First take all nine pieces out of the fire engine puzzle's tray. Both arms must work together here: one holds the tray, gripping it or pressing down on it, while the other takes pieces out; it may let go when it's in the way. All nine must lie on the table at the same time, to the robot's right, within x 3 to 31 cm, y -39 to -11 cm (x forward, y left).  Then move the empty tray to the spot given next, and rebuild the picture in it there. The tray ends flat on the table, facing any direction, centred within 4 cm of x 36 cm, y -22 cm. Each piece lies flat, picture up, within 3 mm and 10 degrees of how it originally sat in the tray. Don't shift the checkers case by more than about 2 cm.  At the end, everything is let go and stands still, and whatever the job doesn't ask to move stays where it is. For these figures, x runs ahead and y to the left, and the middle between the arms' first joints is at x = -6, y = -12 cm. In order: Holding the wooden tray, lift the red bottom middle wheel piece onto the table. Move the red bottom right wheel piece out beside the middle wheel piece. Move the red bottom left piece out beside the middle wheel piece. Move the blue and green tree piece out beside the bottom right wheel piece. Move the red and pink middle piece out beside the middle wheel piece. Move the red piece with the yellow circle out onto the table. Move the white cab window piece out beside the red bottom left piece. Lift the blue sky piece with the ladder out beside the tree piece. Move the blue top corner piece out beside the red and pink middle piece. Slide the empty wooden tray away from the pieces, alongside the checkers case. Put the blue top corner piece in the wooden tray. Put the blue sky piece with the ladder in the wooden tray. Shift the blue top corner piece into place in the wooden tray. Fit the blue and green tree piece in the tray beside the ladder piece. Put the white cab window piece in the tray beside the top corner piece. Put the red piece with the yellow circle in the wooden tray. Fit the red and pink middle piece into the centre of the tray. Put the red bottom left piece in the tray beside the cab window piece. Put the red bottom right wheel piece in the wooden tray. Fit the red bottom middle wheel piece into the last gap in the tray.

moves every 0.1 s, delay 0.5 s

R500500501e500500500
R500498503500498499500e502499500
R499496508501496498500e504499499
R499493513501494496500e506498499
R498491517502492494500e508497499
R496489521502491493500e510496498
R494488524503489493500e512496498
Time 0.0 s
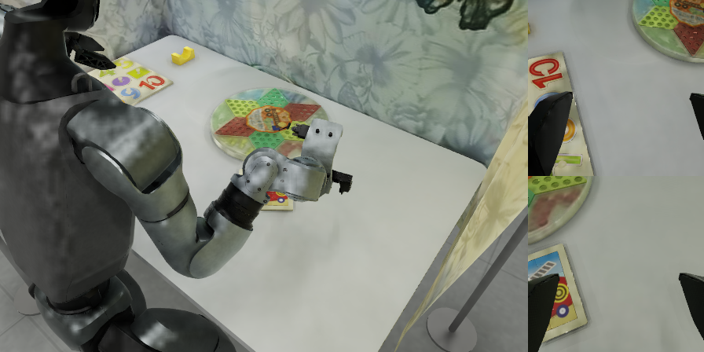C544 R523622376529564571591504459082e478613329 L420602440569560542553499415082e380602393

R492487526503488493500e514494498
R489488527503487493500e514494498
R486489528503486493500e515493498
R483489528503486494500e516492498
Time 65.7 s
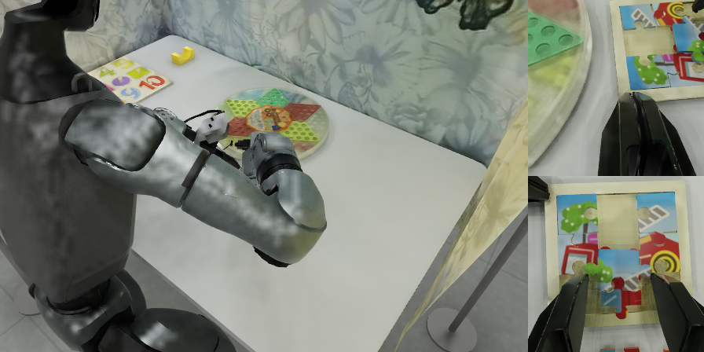C544 R499640383507586551600497492042e506588320 L487643399581558493491502400000e409618384

R501495508503500500500 L495507500499499503500
R501495508503500499500 L495507500499499503500
R500495508503500500500 L495507500499499503500
R500495507503500500500 L495507500499499503500
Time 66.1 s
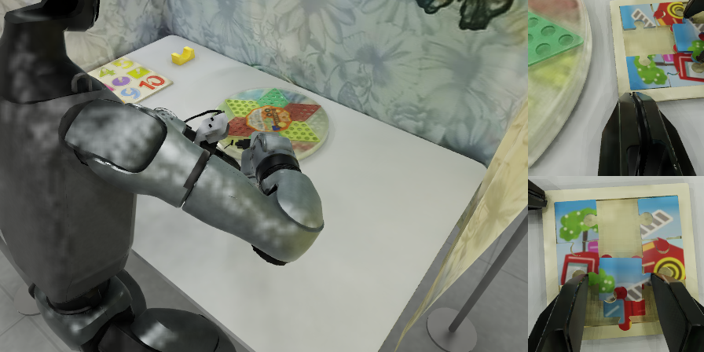C544 R499641385507585552600498491042e506589321 L487643399581558493491502400000e409618384

R500495507 L495507500499499503500
R500495508503500500500 L495507500
R501495507503500500500 L495507500499499503500
R500495507 L495507500499499503500
R500495507 L495507500499499503500
R500495507 L495507500499499503500
R500495507 L495507500499499503500
R501495507 L495507500499499503500
R501495507 L495507500499499503500
R501496505 L495507500499499503500
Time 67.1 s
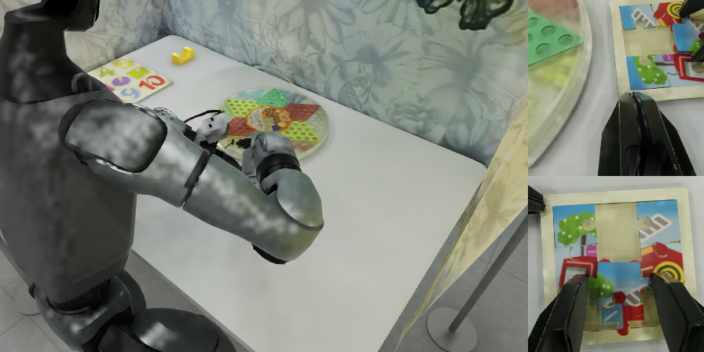C544 R499641385507585552600498491042e506589321 L487643399581558493491502400000e409618384

R500496505 L495507500499499503500
R500496505 L495507500499499503500
R500496504 L495507500499499503500
R500496504 L495507500499499503500
R500496504 L495507500499499503500
R500496505 L495507500499499503500
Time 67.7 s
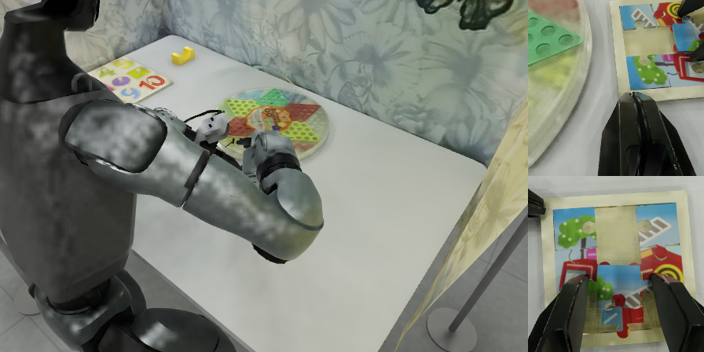C544 R499640386506585553600498491042e506589321 L487643399581558493491502400000e409618384

R500496504 L495507500499499503500
R500496504 L495507500499499503500
R500496504 L495507500499499503500
R500496504 L495507500499499503500
R500498504 L495507500499499503500
R500500503 L495507500499499503500
R500501502 L495507500499499503500
L495507500499499503500
R500501500500500500482 L495507500499499503500
R500501500500501500482 L495507500499499503500
R500501500500501500490 L495507500499499503500
L495507500499499503500
L495507500499499503500
L495507500499499503500
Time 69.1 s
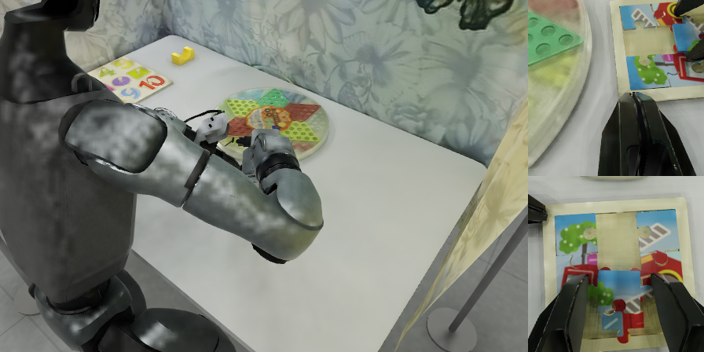C544 R499640386507584554600498491034e506589322 L487643399581558493491502400000e409618384

R499501499500500500507 L495507500499499503500
L495507500499499503500
L495507500499499503500
L495507500499499503500
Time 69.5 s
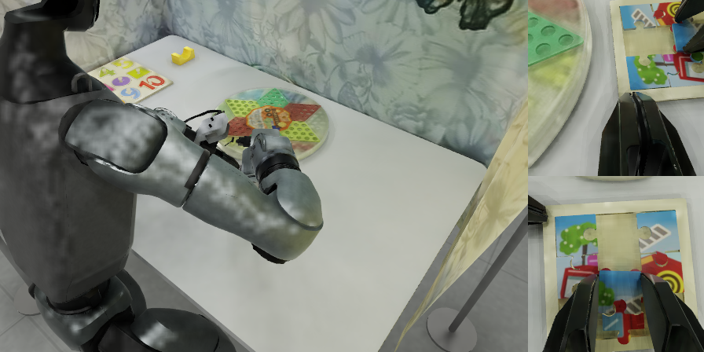C544 R499640386507584554600498491027e506590322 L487643399581558493491502400000e409618384

L495507500499499503500
L495507500499499503500
L495507500499499503500
L495507500499499503500
L495507500499499503500
L495507500499499503500
R500501499499500500514 L495507500499499503500
R500501499499500500508 L495507500499499503500
L495507500499499503500
L495507500499499503500
R501499502 L495507500499499503500
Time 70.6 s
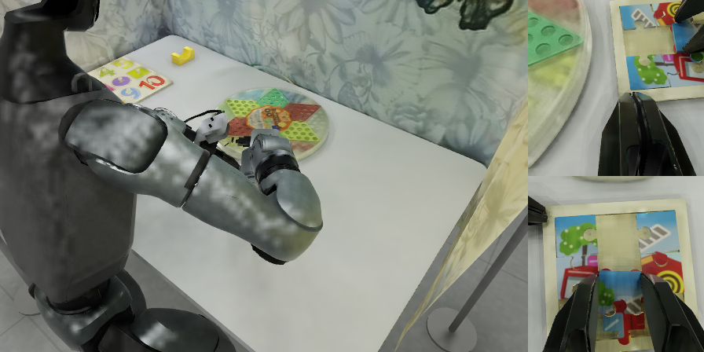C544 R499640386507584555599497490027e506590321 L487643399581558493491502400000e409618384

L495507500499499503500
L495507500499499503500
R501500500 L495507500499499503500
R500501499 L495507500499499503500
